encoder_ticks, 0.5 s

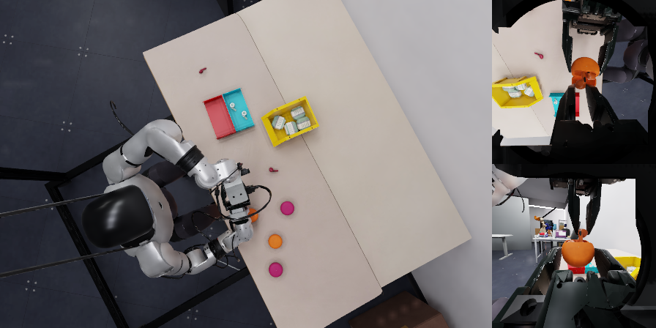R joints -19 -22 7 5 41 -7 70, 258 -25 154, 16 95 26, 98 -17 3, 49. L joints -133 30 -97 10 -53 62 -70, 269 -4 191, 3 -4 -100, -100 8 -3, 16. Camera 290 -60 1077, 3 8 -100, 92 -40 0
1837,1801,2130,2109,2510,1967,2844,49,535,2388,943,2159,1440,2759,1246,16

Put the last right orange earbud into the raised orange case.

1838,1802,2131,2110,2509,1967,2845,6,576,2415,975,2141,1421,2746,1292,9
